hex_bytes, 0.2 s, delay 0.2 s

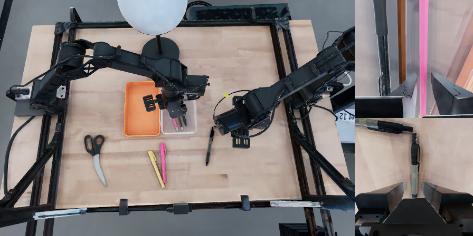R 219 793 214, 1 100 0, 8 0 100, 31. L -23 790 301, -4 100 -1, -95 -4 -30, 16. Camera 809, 1 95 30, 100 -1 0

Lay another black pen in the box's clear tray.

7FF8067FD7FF8097F8FFF800800800800800800CAD
